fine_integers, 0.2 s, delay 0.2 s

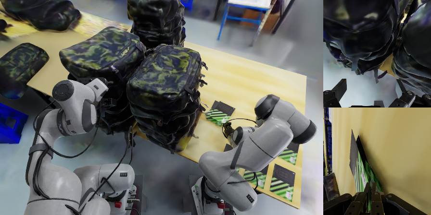R 466 -467 43, 82 2 -58, -57 -3 -82, 7. L 345 298 520, 44 -3 -90, 0 -100 3, 88. Camera -126 1 1250, 53 1 -85, 1 -100 -1
46578,-46749,4314,-16795,16058,-8467,684,34483,29778,52034,30293,161,6966,8823

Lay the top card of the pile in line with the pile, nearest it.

48893,-47314,14860,-17104,15447,-7993,0,34483,29777,52036,30293,161,6967,8840
